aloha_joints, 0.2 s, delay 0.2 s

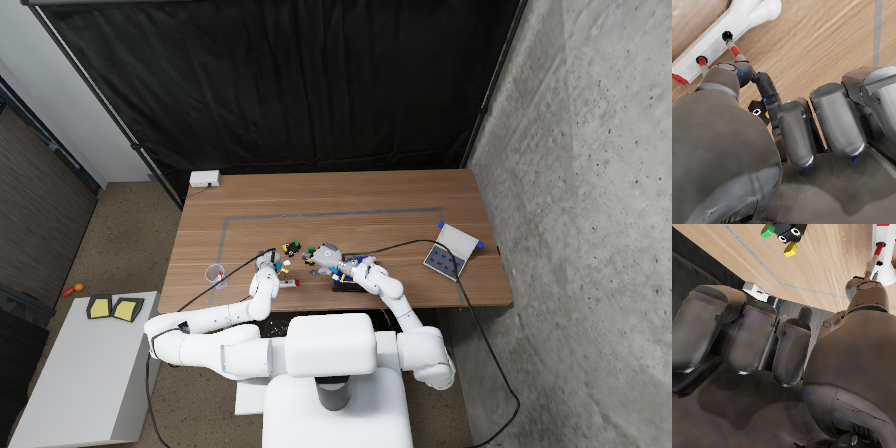R joints -61 -21 -19 -120 -66 29 21, 421 88 164, 27 44 -86, -76 -44 -47, 41, tips -65 -137 234, -62 -188 234, -30 -144 134, -9 -147 131, 10 -154 123. L joints 21 74 77 -150 73 64 -64, 410 233 123, -6 27 -96, 96 27 2, 5, tips -55 160 219, -55 175 221, -30 153 127, -9 155 123, 10 161 115. Camera -190 -2 1392, 54 -2 -84, -5 -100 -1
[0.367, 1.294, 1.341, -2.611, 1.274, 1.116, -1.109, 0.05, -0.055, 0.160, 0.219, -0.055, 0.175, 0.221, -0.030, 0.153, 0.127, -0.009, 0.155, 0.123, 0.010, 0.161, 0.115, -1.068, -0.362, -0.324, -2.100, -1.154, 0.506, 0.366, 0.43, -0.065, -0.137, 0.234, -0.062, -0.188, 0.234, -0.030, -0.144, 0.134, -0.009, -0.147, 0.131, 0.010, -0.154, 0.123]

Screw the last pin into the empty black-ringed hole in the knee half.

[0.369, 1.294, 1.338, -2.611, 1.274, 1.115, -1.110, 0.00, -0.055, 0.160, 0.219, -0.055, 0.175, 0.221, -0.030, 0.153, 0.127, -0.009, 0.155, 0.123, 0.010, 0.161, 0.115, -1.134, -0.277, -0.363, -2.100, -1.109, 0.347, 0.433, 0.46, -0.065, -0.137, 0.234, -0.061, -0.188, 0.234, -0.030, -0.144, 0.134, -0.009, -0.147, 0.131, 0.010, -0.154, 0.122]
